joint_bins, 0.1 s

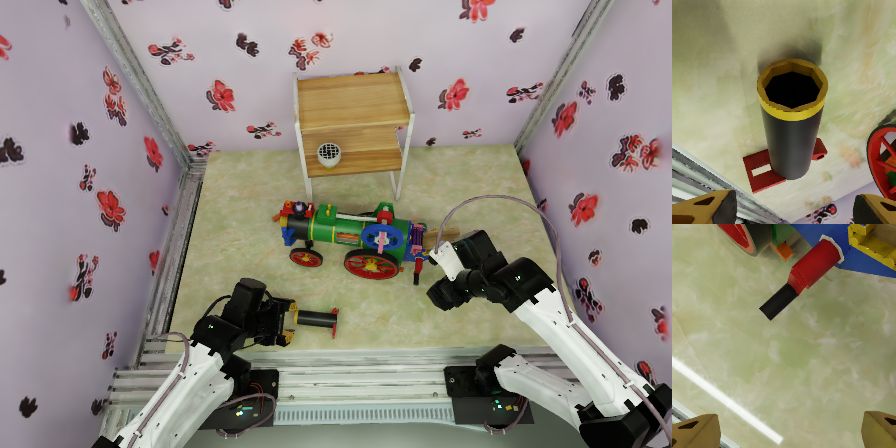R joints 29 55 55 -65 -1 -8, 185 -197 173, 35 23 -91, 61 -79 3, 60. L joints -27 35 22 -44 21 -106, 138 170 82, 30 -55 -78, 89 -13 43, 51. Camera -129 44 961, 53 1 -85, -1 -100 -2

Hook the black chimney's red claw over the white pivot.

128 128 128 128 128 128 166 131 131 125 135 128 131 140
